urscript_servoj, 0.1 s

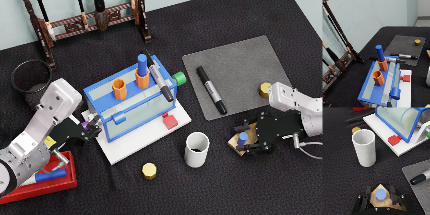R joints 19 57 -39 -81 31 -1 54, 411 -217 37, 25 78 -57, 95 -31 -1, 36. L joints -50 63 68 -110 -49 22 -7, 494 94 173, 59 -61 -52, -80 -53 -27, 36. Camera 119 59 840, 46 -14 -88, -29 -96 0
servoj([0.3263, 0.9908, -0.6775, -1.4057, 0.5358, -0.0221, 0.9396]) # right
rq_move(121) # right
servoj([-0.8759, 1.0963, 1.1895, -1.9134, -0.8549, 0.3845, -0.1239]) # left
rq_move(122) # left

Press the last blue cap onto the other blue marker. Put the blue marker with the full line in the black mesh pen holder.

rq_move(119) # right
servoj([-0.7159, 1.0030, 1.1846, -1.9681, -0.8601, 0.2123, 0.2264]) # left
rq_move(121) # left
